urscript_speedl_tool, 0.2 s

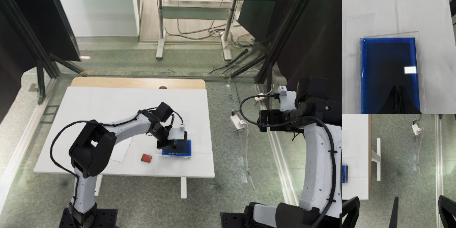R 357 597 374, 0 90 45, 100 1 -2, 98. L 24 853 412, 52 85 -9, -7 -6 -100, 4. Camera 903, 1 82 57, 100 -1 0

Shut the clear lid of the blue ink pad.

speedl(in_tool([0.000, 0.000, 0.000, 0.00, 0.00, 0.00]), a=5) # right
rq_move(0) # right
speedl(in_tool([-0.014, 0.019, 0.024, -0.01, -0.01, 0.01]), a=5) # left
rq_move(244) # left
